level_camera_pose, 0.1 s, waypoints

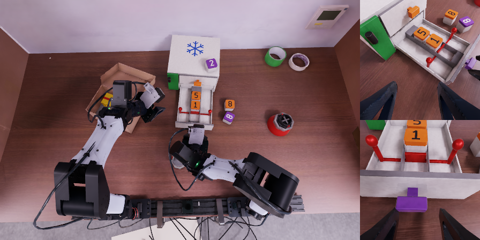R 65 854 263, 8 57 81, 100 -3 -8, 50. L -82 744 352, 65 62 43, 55 0 -83, 48. Camera 894, 0 93 36, 100 0 0
R516713316508557581600497492050 L479686338565562543555500417048

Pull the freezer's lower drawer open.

R516699323507565576600500491071 L480686338565563543556500417048
